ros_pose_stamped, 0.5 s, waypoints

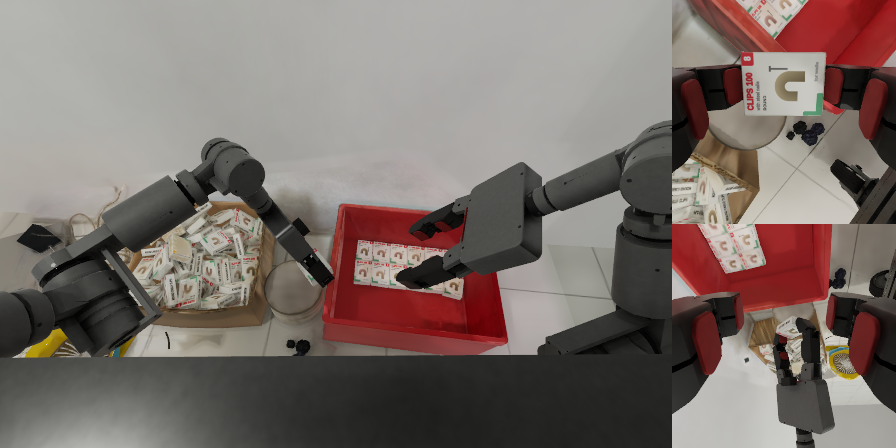R 492 -170 453, 17 46 -87, -94 34 0, 106. L 554 65 280, 0 -32 -95, -84 -51 17, 72. Base. Camera 138 2 1098, 56 1 -83, 0 -100 -1
right_pose: {position: {x: 0.4918, y: -0.1698, z: 0.4534}, orientation: {x: -0.555, y: 0.791, z: 0.146, w: 0.210}}
right_gripper: {position: 0.1060}
left_pose: {position: {x: 0.5535, y: 0.0646, z: 0.2800}, orientation: {x: 0.866, y: -0.473, z: 0.077, w: 0.140}}
left_gripper: {position: 0.0715}
base: {forward: 0.0000, left: 0.0000, turn_left: 0.000}

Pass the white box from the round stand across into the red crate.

right_pose: {position: {x: 0.4909, y: -0.1694, z: 0.4534}, orientation: {x: -0.556, y: 0.792, z: 0.144, w: 0.208}}
left_pose: {position: {x: 0.5434, y: 0.0046, z: 0.2900}, orientation: {x: 0.931, y: -0.315, z: 0.076, w: 0.165}}
left_gripper: {position: 0.0608}
base: {forward: 0.0000, left: 0.0000, turn_left: 0.001}
